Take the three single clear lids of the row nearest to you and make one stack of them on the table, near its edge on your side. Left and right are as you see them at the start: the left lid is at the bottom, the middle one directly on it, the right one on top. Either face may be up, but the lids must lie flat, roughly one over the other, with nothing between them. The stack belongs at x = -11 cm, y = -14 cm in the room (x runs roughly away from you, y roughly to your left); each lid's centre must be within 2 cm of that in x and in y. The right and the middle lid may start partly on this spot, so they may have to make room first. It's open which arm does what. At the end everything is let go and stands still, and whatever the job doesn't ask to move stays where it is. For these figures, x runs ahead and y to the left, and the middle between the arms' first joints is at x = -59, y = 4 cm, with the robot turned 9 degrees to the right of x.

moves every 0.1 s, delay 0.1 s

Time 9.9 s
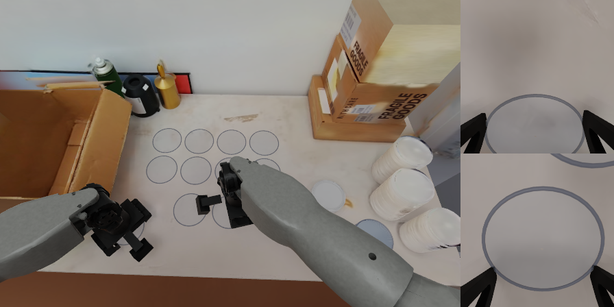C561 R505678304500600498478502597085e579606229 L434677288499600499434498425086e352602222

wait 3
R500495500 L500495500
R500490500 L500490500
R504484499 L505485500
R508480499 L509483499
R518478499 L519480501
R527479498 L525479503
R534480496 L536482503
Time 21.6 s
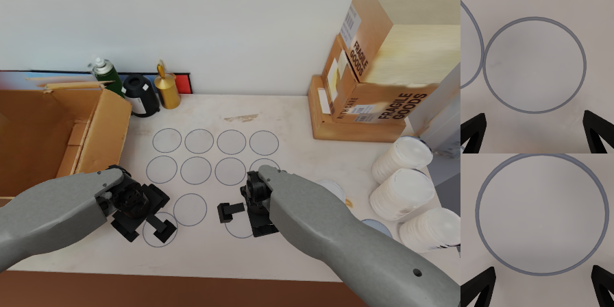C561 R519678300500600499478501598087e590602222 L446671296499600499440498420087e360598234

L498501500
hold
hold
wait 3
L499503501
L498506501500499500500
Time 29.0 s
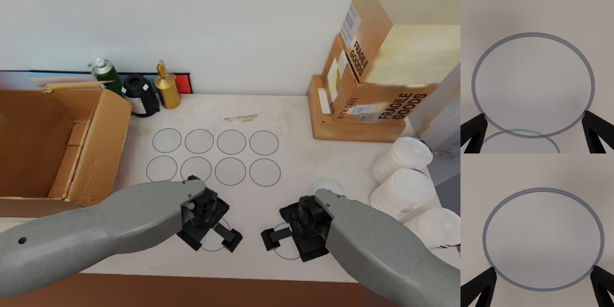C561 R546677285500600497469503595085e609592205 L485675292499600498440497420086e390605246

R517496501 L512496505
R514497502e505499491 L508498505
R512498502e504500492 L507499505
R512500499 L507500505e508496506
R510500498 L504499505e505494506
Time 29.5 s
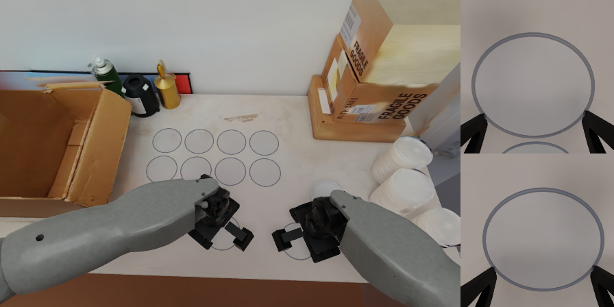C561 R552677284500600497469503595085e612591201 L490676292499600498441498420085e395605247

R510500500 L504498505
R510500502 L504499505
R510500502 L503501505
R509500502 L503501504
R508501502 L502501504
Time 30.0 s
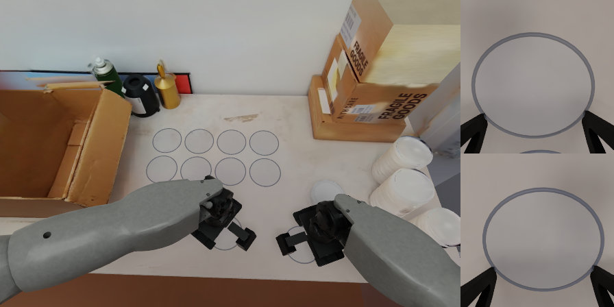C561 R554678283500600497469503595085e613590200 L492677293499600498441498420085e396604248

R506500503 L501499505
R505499503 L500497504
R505498503 L500497505
R505498503 L500497505
R505498503 L500497505
R505498503 L500498503
R504499502
R503499501
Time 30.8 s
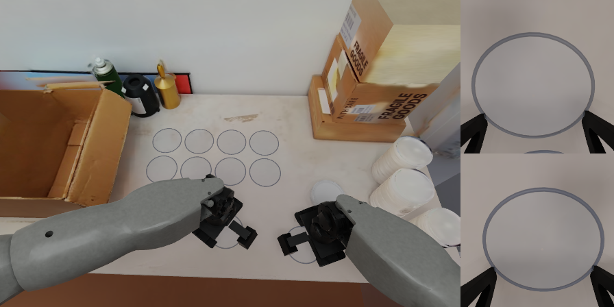C561 R555678283500600497469503595085e613590200 L492677293499600498441498419085e397605248

hold
hold
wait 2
L500500500500500501514
L500500500500500501505
hold
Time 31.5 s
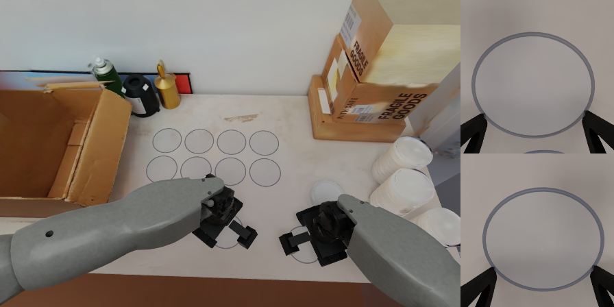C561 R555678283500600497469503595085e613590200 L492677294499600498441498419088e397604248

hold
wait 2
L498493501
L496487503
L490482506499498500500
L485480508500496500500
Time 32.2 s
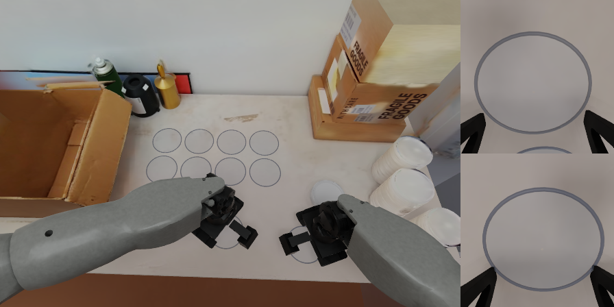C561 R555678283500600497469503595085e613590200 L492674294499600498441497420089e396603248

L475484514500493500493
L467491517500492500493
L476498510499495501495
L474500510500494501500
L473499513500493500500
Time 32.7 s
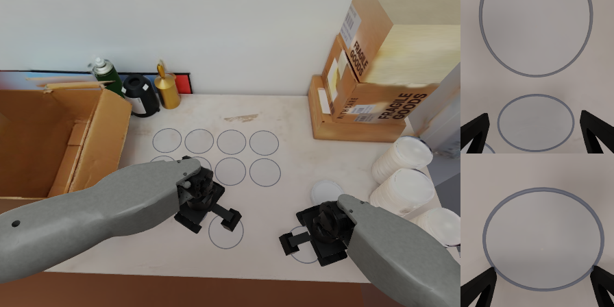C561 R555678283500600497469503595085e613590200 L479670301498600498450498413082e387600248

L474500511499494500500e483492499
L473500512500494500500e484491499
L476500512500494501500
L481500509500495500500
L485501507499496500500
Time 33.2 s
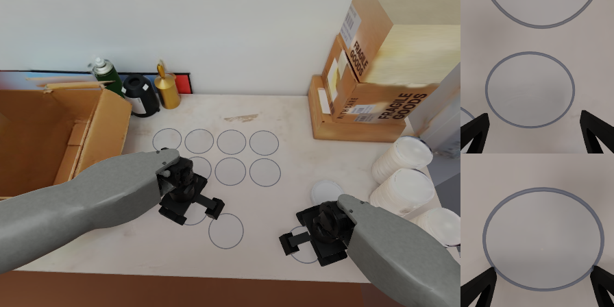C561 R555678283500600497469503595085e613590200 L469670306498600498457497410082e383598248

L490500505
L492503503500498500506
L492504502500498500506
L492505503500497500500
L492504504
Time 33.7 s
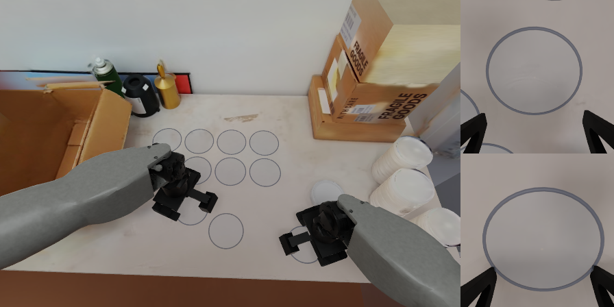C561 R555678283500600497469503595085e613590200 L466670309499600499461498408087e381598247

L493505502499497500500
L494505501
L496503500
L498501500
hold
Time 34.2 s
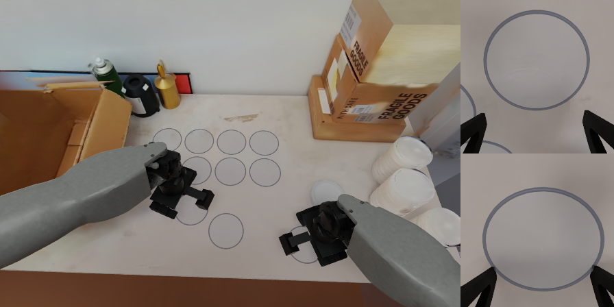C561 R555678283500600497469503595085e613590200 L464671309498600498463497407087e380598247

hold
L499504499
L498506498
L498506498
L498507498
L498507499
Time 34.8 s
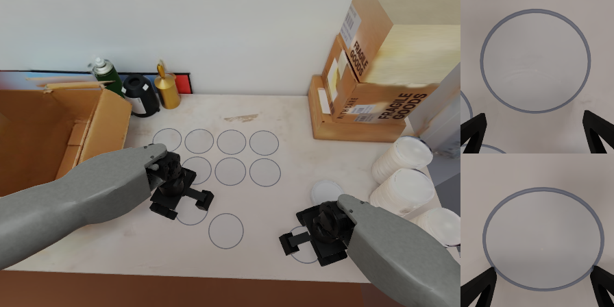C561 R555678283500600497469503595085e613590200 L464673309499600498463498407087e380599246

L498505498
L499506498
L499507498500500499500
L499506498
L499506497
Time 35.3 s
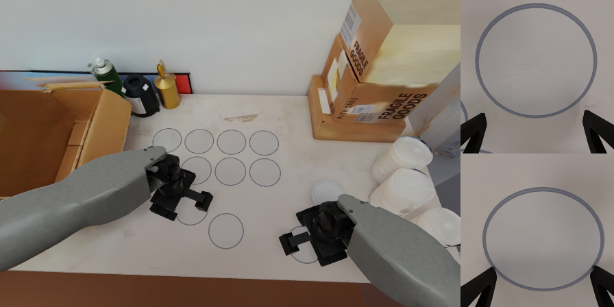C561 R555678283500600497469503595085e613590200 L463676309499600498464498407087e380600245

L499506499
L500507500
L500508499
L500508498
L500508499
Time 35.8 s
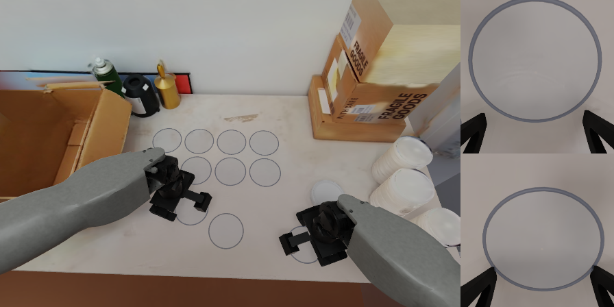C561 R555678283500600497469503595085e613590200 L463677309500600498464498407087e380601245

L500500500
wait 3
L504501498
L509501496
L512501494
L514501493
L513503494
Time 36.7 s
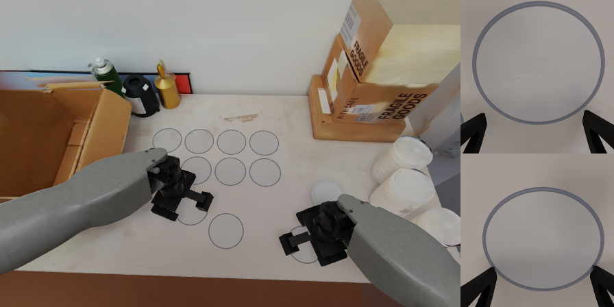C561 R555678283500600497469503595085e613590200 L465677309499600499465499406087e382601245

L511502493
L510503493
L509504493
L509504493
L510503492
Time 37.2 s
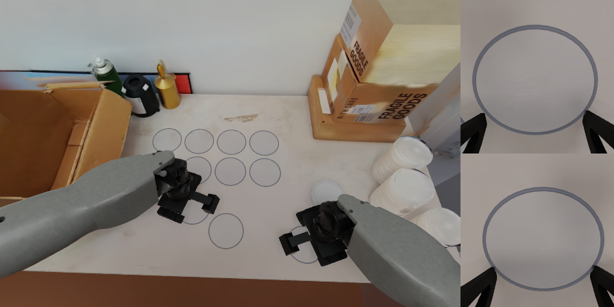C561 R555678283500600497469503595085e613590200 L468677308499600499465499406087e383602246

L508505492499501500494
L506504493499501500494
L504504493499500500495
L503504494
L502504494
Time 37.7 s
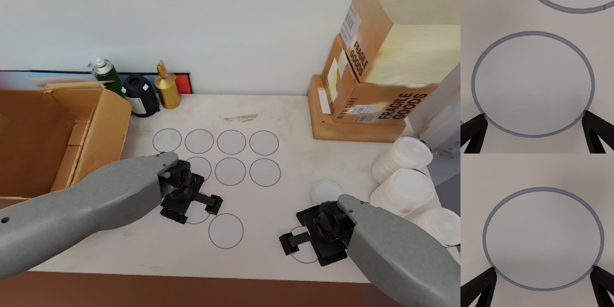C561 R555678283500600497469503595085e613590200 L470677308499600500464500407085e384602246

L502504494499501500506
L502504495
L501502495
L500501496
L500500500
L500500500
hold
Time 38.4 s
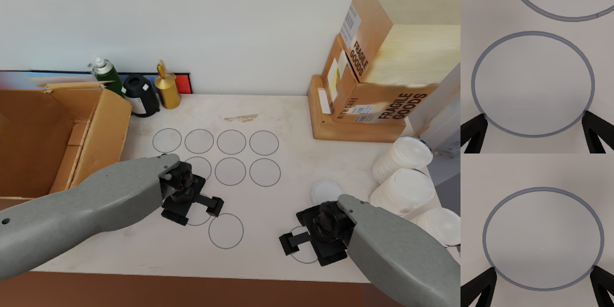C561 R555678283500600497469503595085e613590200 L470677307499600499464499407085e384602246

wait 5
L500495500
L500491500
L501489500
L501487501
L503488501502501500500
L506488500
L509491498501502500500
